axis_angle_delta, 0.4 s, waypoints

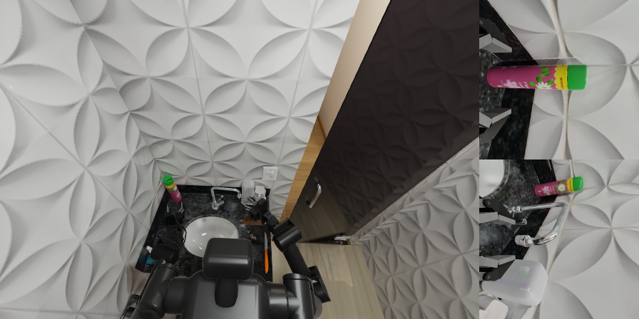R 468 -47 200, 70 67 -26, 69 -72 0, 45. L 454 379 135, 93 34 -14, 34 -94 1, 78. Camera -55 -49 1187, 65 4 -76, 6 -100 -1

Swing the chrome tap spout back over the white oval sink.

right position: 3.3 4.0 -1.4; rotation: -0.20 -0.48 -0.86 0.1; gripper: 4.4
left position: 0.0 0.0 0.0; rotation: 0.89 -0.46 0.04 0.2; gripper: 7.9
